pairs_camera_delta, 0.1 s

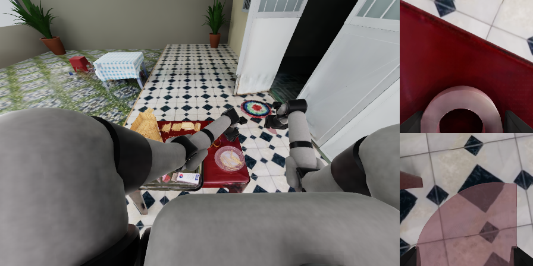R 407 -39 733, 5 23 97, 99 9 -7, 51. L 187 26 757, 33 53 78, 43 65 -62, 46. Base. Camera 580, 0 -69 -72

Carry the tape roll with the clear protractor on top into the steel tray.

R: position x=+0 y=+0 z=+0 rotation rx=+0.1 ry=+0.0 rz=+0.1 grip=-5 | L: position x=+1 y=-4 z=-3 rotation rx=+0.4 ry=+0.1 rz=-0.3 grip=-6 | base forward=+0 left=+0 turn_left=+0.0
